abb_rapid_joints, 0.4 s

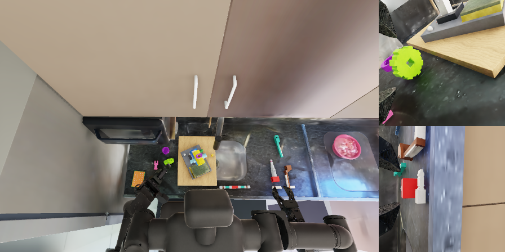R joints 11 -85 85 -91 106 68 14, 218 -508 51, 85 4 -53, -4 100 0, 52. L joints 38 22 9 -128 -100 -31 -18, 342 197 63, 73 -34 -59, -25 67 -70, 79. Camera 77 58 1347, 39 -1 -92, 0 -100 1
T_ROB_R: MoveAbsJ [10.9,-85.5,85.4,-91.3,106.0,68.3,13.8], vmax, fine, tool0;
T_ROB_R: g_MoveTo 51.9;
T_ROB_L: MoveAbsJ [38.4,22.2,9.0,-127.6,-99.9,-30.8,-18.0], vmax, fine, tool0;
T_ROB_L: g_MoveTo 78.8;

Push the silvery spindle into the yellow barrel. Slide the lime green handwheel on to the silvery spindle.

T_ROB_R: MoveAbsJ [7.4,-82.6,82.4,-89.2,103.8,61.8,11.5], vmax, fine, tool0;
T_ROB_R: g_MoveTo 52.2;
T_ROB_L: MoveAbsJ [30.9,21.2,4.5,-120.7,-102.6,-30.8,-17.7], vmax, fine, tool0;
T_ROB_L: g_MoveTo 79.1;
